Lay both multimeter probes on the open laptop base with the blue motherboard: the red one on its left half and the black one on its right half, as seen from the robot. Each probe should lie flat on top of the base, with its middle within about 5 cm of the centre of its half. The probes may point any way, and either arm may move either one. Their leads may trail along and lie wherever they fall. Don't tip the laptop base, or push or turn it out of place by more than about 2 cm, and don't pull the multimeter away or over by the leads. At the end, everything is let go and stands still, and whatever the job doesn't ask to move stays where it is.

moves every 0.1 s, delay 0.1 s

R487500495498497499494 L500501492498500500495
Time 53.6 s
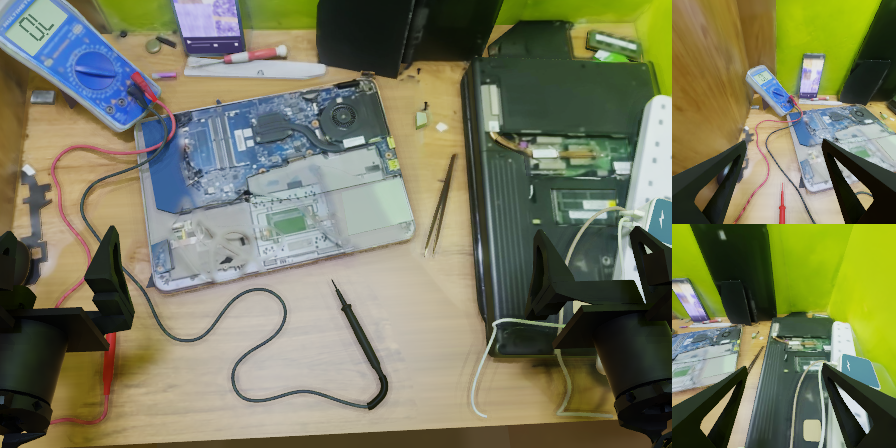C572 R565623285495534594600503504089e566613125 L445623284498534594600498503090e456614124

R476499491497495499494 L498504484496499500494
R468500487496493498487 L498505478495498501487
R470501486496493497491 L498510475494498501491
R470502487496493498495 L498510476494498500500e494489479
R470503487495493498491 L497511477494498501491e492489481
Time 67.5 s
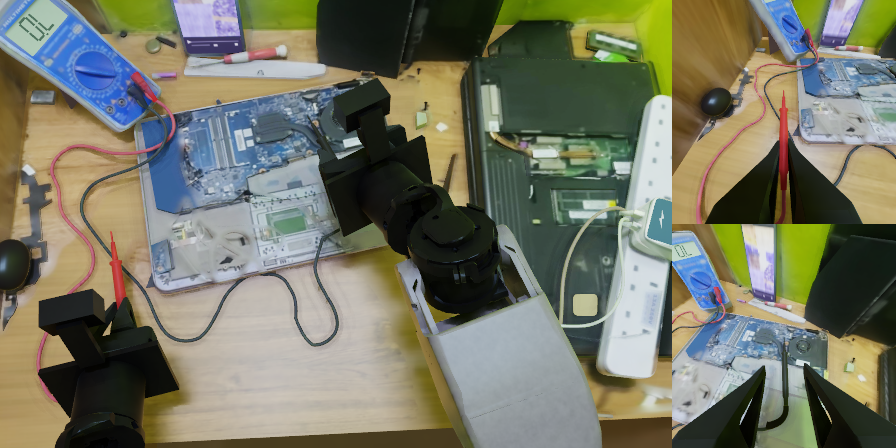C572 R508637314461557573588500547045e563624172 L451647272481558579597499524010e457613120

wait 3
L506496509501501499492
L513492518501502499492
L519490528501503500492
L523490533501503500492
L518493528
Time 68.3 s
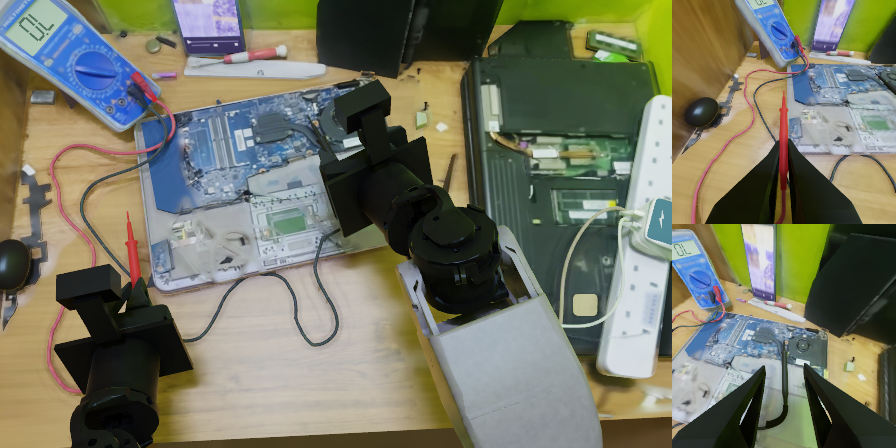C572 R508637313461557572588500547045e563624172 L456645278484558580598498521010e457615126

L517496528501502500492e499510529
L519498529501503500492e497510531
L518501525500504500492
L514501526
L514504524500502501492
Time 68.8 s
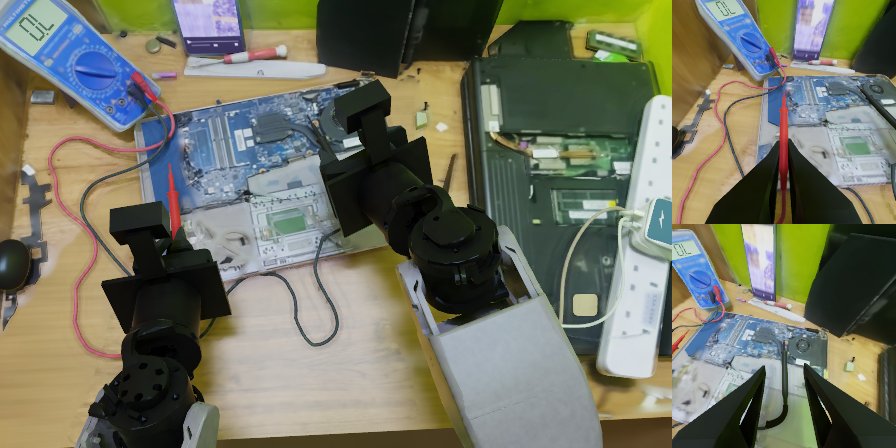C572 R508637313461557572588500547045e563624172 L465644291487557581598498517010e458620140

L516507521500503500492e498505523
L513504517e496504519
L507506512
L502508508
L502509506
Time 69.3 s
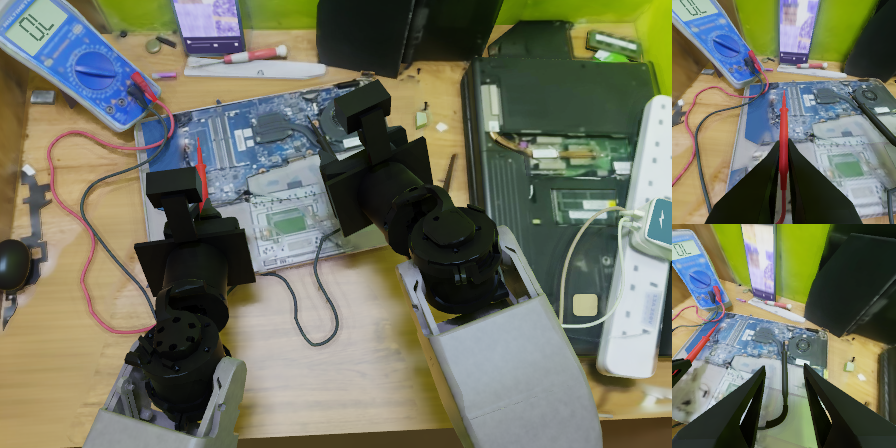C572 R508637313461557572588500547045e563624172 L470647300490557582599498514010e458622148

L502509505
L503506505
L504504504
L503505502e494501504
L502506501e492501503
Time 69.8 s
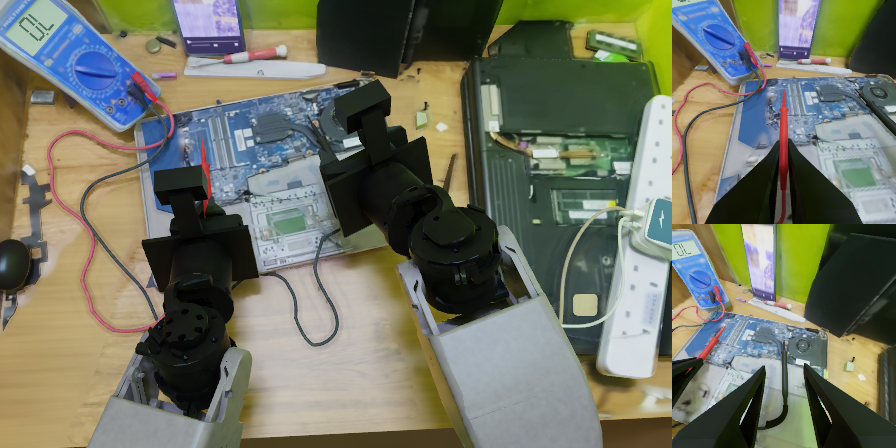C572 R508637313461557572588500547045e563624172 L471651301489557581599498515010e458622150

L500505501
L496502501
L498500501
hold
hold
